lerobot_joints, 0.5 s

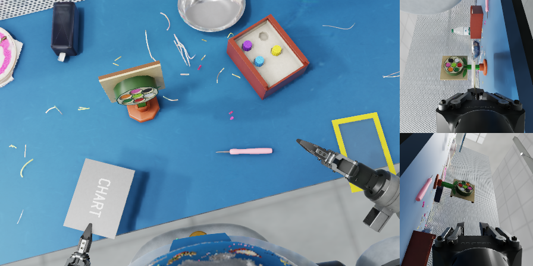R joints -103 44 26 84 -97 21 75, 274 -245 124, 56 81 19, -35 2 94, 30. L joints 134 -59 -22 -97 77 3 -61, 164 225 75, 92 -38 -1, -1 1 -100, 3. Camera 80 2 1021, 27 -4 -96, -13 -99 0
{"right_j1.pos": -102.9, "right_j2.pos": 44.5, "right_j3.pos": 26.3, "right_j4.pos": 83.6, "right_j5.pos": -97.3, "right_j6.pos": 21.2, "right_j7.pos": 75.0, "right_grip.pos": 29, "left_j1.pos": 134.1, "left_j2.pos": -58.7, "left_j3.pos": -21.7, "left_j4.pos": -97.2, "left_j5.pos": 76.9, "left_j6.pos": 2.6, "left_j7.pos": -61.0, "left_grip.pos": 3}

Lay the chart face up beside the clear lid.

{"right_j1.pos": -96.5, "right_j2.pos": 41.4, "right_j3.pos": 22.9, "right_j4.pos": 84.0, "right_j5.pos": -99.7, "right_j6.pos": 23.2, "right_j7.pos": 75.4, "right_grip.pos": 29, "left_j1.pos": 131.6, "left_j2.pos": -48.9, "left_j3.pos": -22.7, "left_j4.pos": -106.1, "left_j5.pos": 78.5, "left_j6.pos": -3.9, "left_j7.pos": -52.2, "left_grip.pos": 0}
